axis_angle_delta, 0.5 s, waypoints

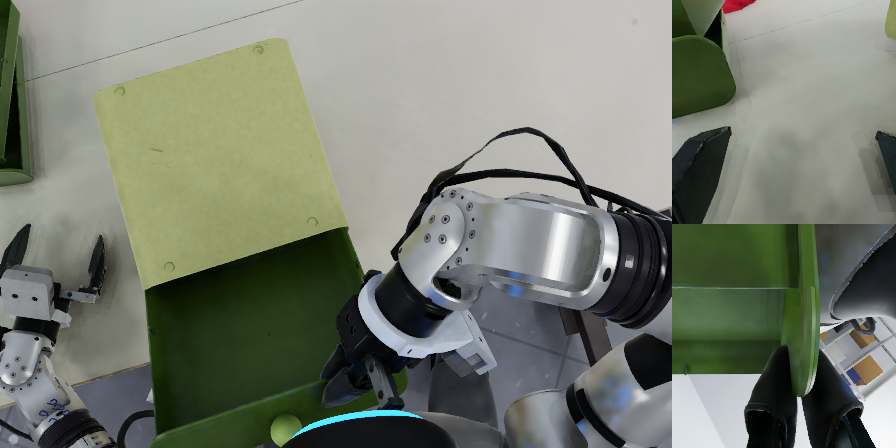R 88 28 308, -49 59 -64, -83 -10 55, 3. L 307 321 24, 93 -29 -25, -33 -93 -14, 82. Camera 132 16 824, 16 -3 -99, -19 -98 0

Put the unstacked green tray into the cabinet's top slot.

right position: -0.1 0.0 -0.8; rotation: 0.20 -0.98 -0.09 2.8; gripper: 0.0
left position: 0.0 0.0 0.0
